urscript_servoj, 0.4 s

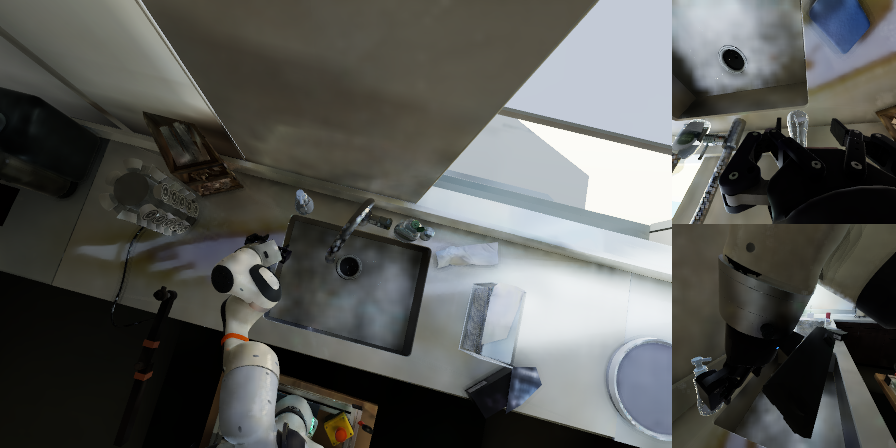R joints 6 5 17 -132 -43 152 68, 561 206 172, 44 -13 -89, 20 98 -4, 74. Camera 449 -28 1356, 19 5 -98, 27 -96 0
servoj([0.1020, 0.0822, 0.2935, -2.3046, -0.7532, 2.6451, 1.1829])
rq_move(41)

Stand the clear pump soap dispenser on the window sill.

servoj([0.2186, 0.2786, 0.1977, -2.1053, -1.3812, 2.5589, 1.8542])
